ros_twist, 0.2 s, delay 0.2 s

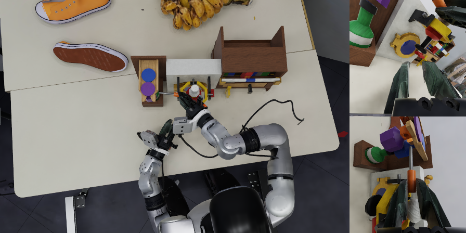R 376 48 202, 84 44 -32, 40 -12 91, 13. L 320 84 100, 78 -62 4, -51 -61 60, 22. Camera 140 118 1106, 19 -4 -98, -21 -98 0

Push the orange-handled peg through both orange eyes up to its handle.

right_twist: {linear: {x: 0.000, y: 0.005, z: -0.002}, angular: {x: 0.04, y: 0.00, z: 0.12}}
right_gripper: {position: 0.000}
left_twist: {linear: {x: 0.000, y: 0.000, z: 0.000}, angular: {x: 0.00, y: 0.00, z: 0.00}}
left_gripper: {position: 0.022}
